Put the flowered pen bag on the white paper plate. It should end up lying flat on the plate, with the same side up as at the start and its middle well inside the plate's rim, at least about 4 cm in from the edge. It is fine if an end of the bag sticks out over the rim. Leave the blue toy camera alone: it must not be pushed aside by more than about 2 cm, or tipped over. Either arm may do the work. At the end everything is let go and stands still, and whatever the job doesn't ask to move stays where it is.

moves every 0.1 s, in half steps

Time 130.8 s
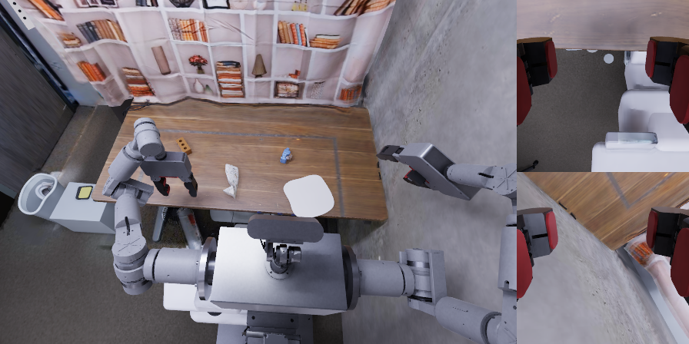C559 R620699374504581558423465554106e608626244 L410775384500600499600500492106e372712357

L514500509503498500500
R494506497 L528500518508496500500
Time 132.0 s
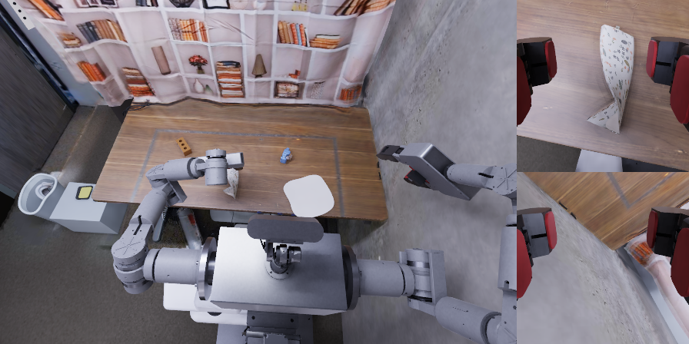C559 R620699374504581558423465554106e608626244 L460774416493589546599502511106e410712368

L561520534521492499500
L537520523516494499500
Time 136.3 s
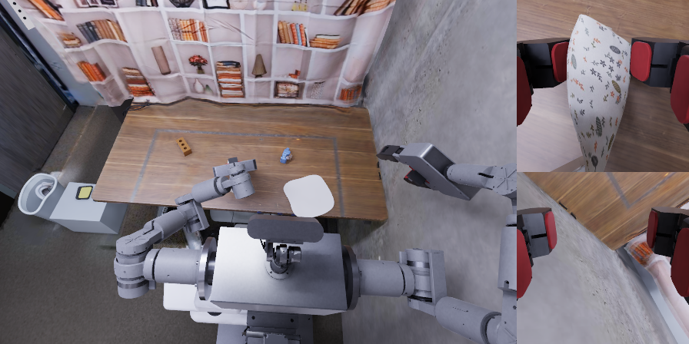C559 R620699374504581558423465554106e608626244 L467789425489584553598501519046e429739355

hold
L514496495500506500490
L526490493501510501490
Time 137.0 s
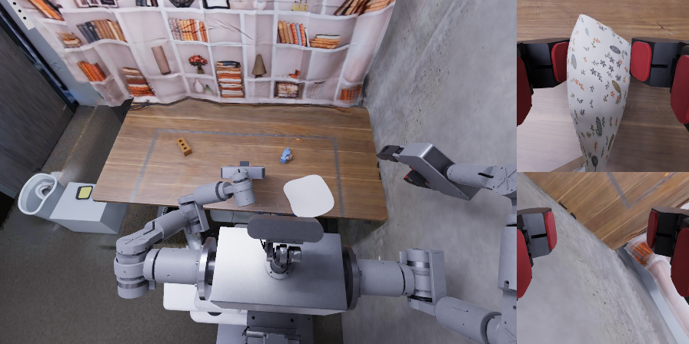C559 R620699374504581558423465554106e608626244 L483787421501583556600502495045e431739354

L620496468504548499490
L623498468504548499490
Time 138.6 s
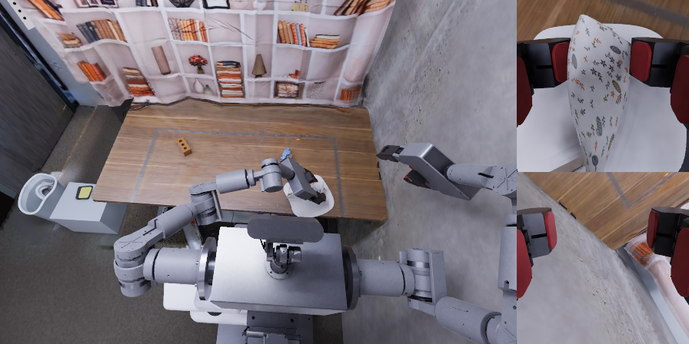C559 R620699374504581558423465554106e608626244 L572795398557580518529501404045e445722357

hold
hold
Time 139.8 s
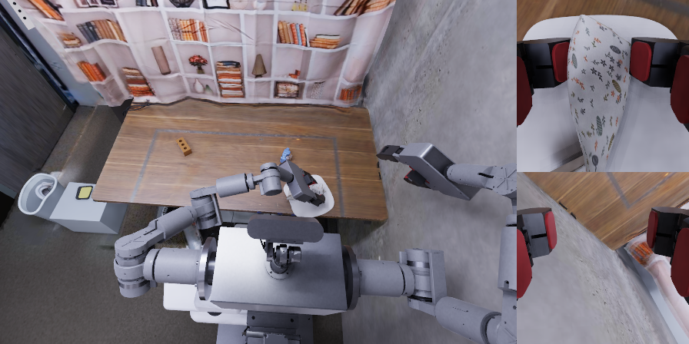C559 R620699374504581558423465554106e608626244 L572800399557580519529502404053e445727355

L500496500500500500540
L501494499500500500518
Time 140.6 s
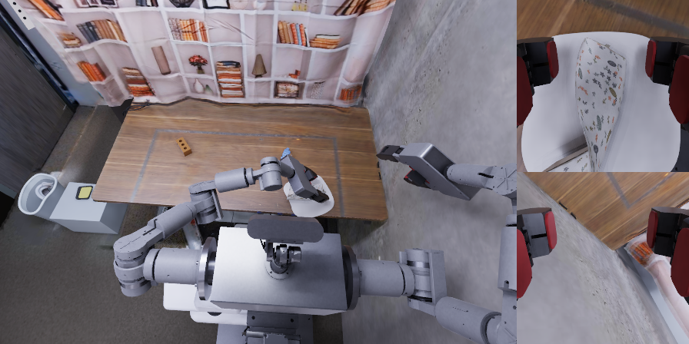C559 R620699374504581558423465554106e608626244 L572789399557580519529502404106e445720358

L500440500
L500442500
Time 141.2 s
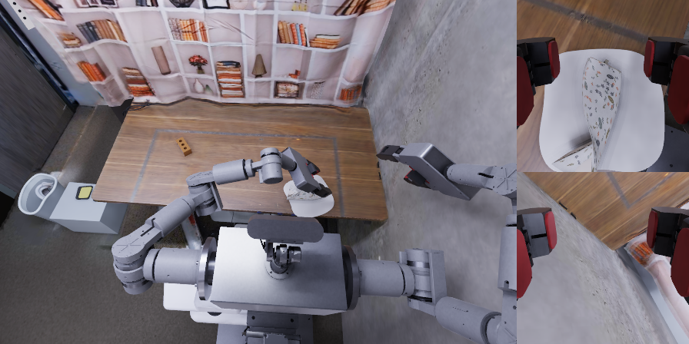C559 R620699374504581558423465554106e608626244 L572776399557580519529502404106e445710361

hold
hold
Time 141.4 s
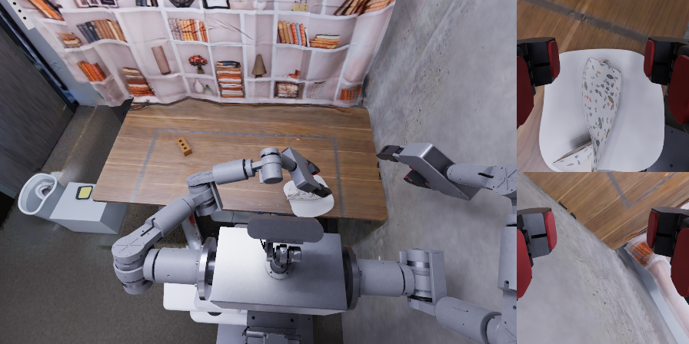C559 R620699374504581558423465554106e608626244 L572776399557580519529502404106e445710361

hold
hold
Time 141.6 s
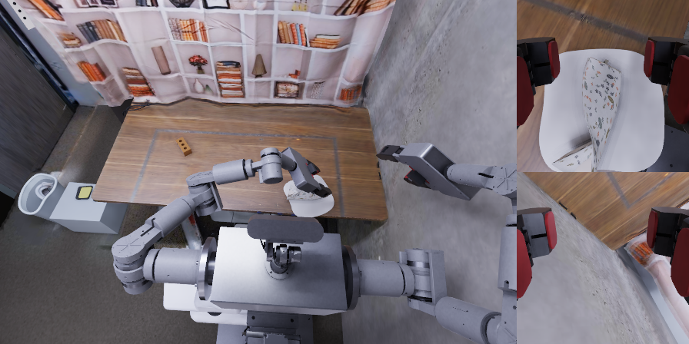C559 R620699374504581558423465554106e608626244 L572776399557580519529502404106e445710361

hold
hold
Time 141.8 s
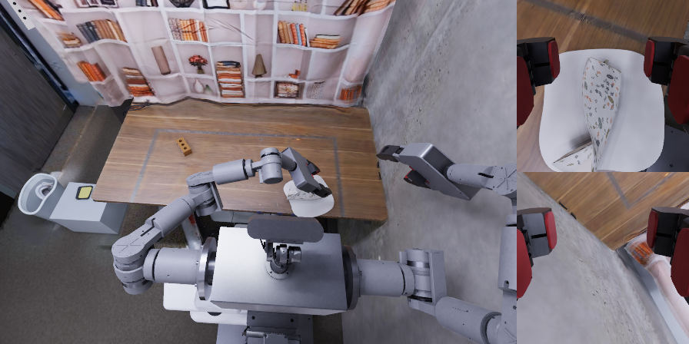C559 R620699374504581558423465554106e608626244 L572776399557580519529502404106e445710361

hold
hold
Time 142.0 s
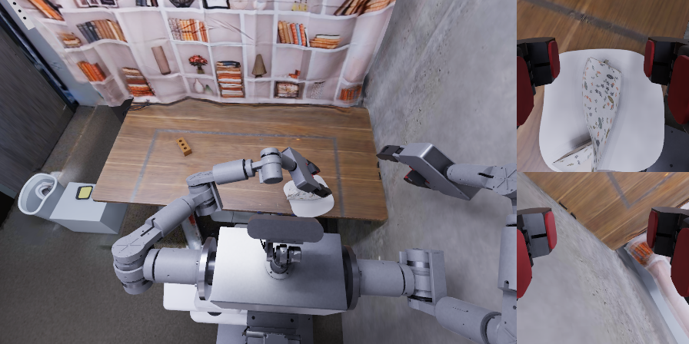C559 R620699374504581558423465554106e608626244 L572776399557580519529502404106e445710361

hold
hold
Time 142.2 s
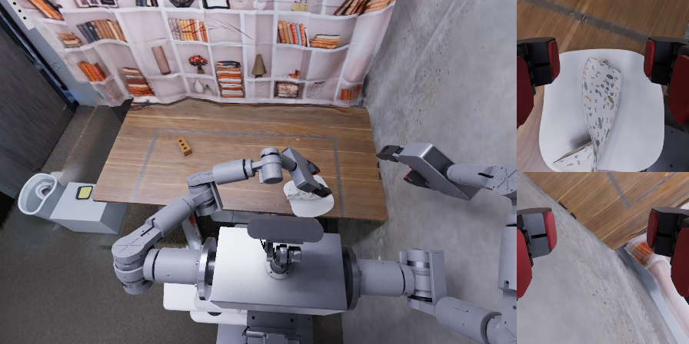C559 R620699374504581558423465554106e608626244 L572776399557580519529502404106e445710361

hold
hold
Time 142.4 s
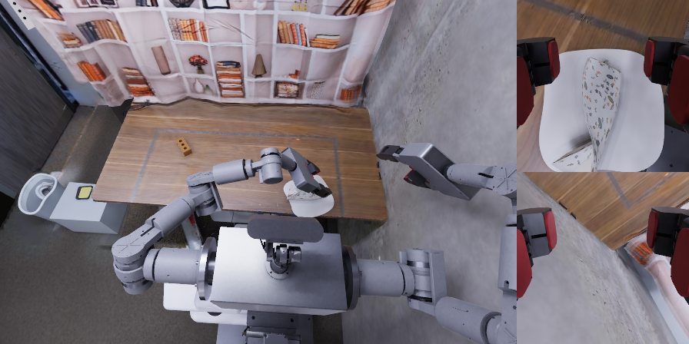C559 R620699374504581558423465554106e608626244 L572776399557580519529502404106e445710361

done
